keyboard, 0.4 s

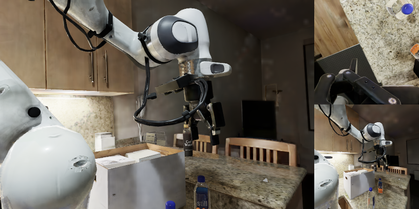R 123 94 500, 8 100 2, -34 1 94, 88. Camera 460, 0 -3 100, 100 4 0

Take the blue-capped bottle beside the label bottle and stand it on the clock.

> a30 f32 w22 k1 e4 j2
